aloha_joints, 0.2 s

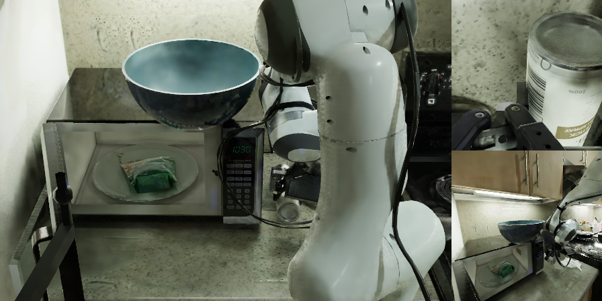R joints 33 12 -26 -142 93 165 -75, 519 28 87, 43 24 -87, 2 96 28, 52. Camera -675 237 928, 86 -5 -51, -5 -100 0
[0.568, 0.207, -0.452, -2.475, 1.615, 2.873, -1.302, 0.60]

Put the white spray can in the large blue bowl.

[0.564, 0.197, -0.456, -2.479, 1.601, 2.860, -1.295, 0.13]
